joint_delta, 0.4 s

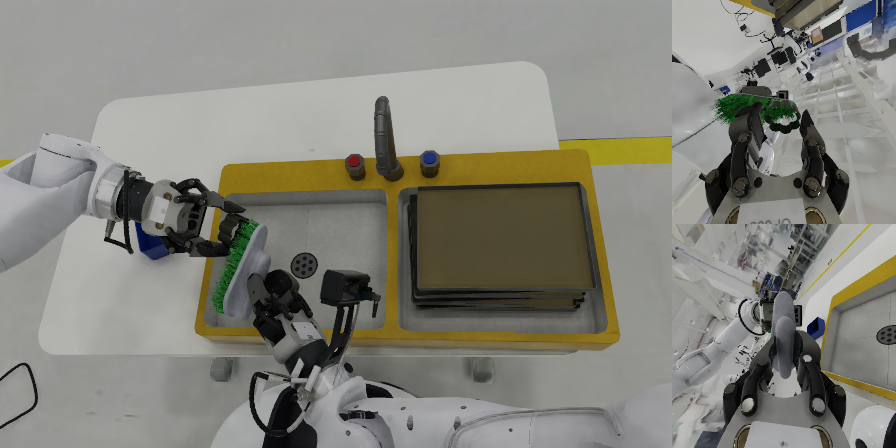R joints -50 -50 -18 -106 14 -7 -60, 351 4 260, 82 57 4, 29 -36 -89, 23. L joints 35 -61 -14 -51 -67 41 -77, 420 51 272, -27 -93 -24, 83 -35 42, 48. Camera 145 -211 867, 42 17 -89, 4 -98 -17

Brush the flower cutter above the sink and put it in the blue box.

R547542542491546477570477 L500498501504501500498493
